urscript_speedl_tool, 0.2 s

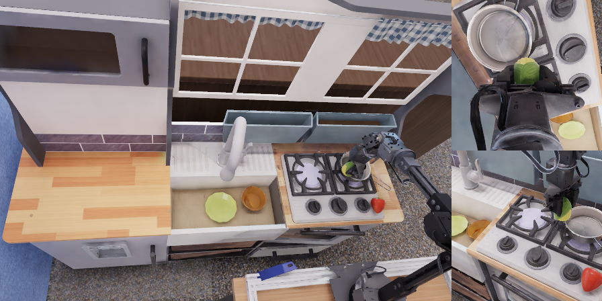R 493 719 384, 2 100 2, -27 2 -96, 34. Camera 814, 16 86 48, 98 -18 0

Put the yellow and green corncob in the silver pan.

speedl(in_tool([0.085, -0.104, 0.003, -0.04, 0.02, -0.36]), a=5)
rq_move(255)
